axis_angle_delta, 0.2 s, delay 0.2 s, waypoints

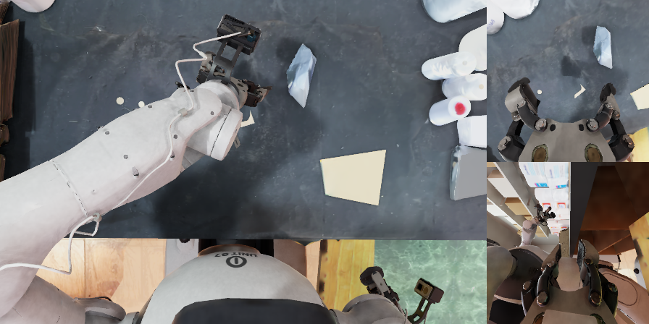R 26 -332 1, 90 44 0, 0 0 -100, 31. L 468 2 139, 48 -21 -85, -39 -92 1, 120. Camera 303 3 860, -1 -2 -100, 1 -100 2

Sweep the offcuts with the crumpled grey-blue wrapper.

right position: 0.0 0.0 0.0; rotation: 0.87 -0.38 -0.31 0.1; gripper: 3.0
left position: 1.1 -11.0 -4.0; rotation: 0.26 0.57 0.78 9.0
